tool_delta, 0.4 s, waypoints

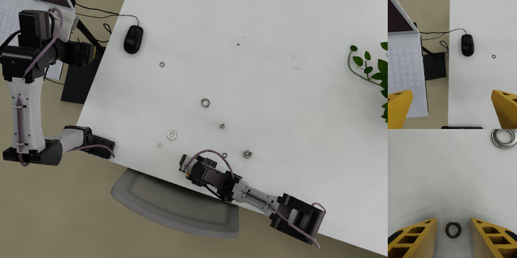R -3 1233 -31, -53 81 24, 42 0 91, 37. L -347 932 331, 16 87 47, 95 0 -32, 94. Camera 1246, 0 100 9, 100 0 0

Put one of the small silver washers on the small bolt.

R530500481500506500463 L500500500
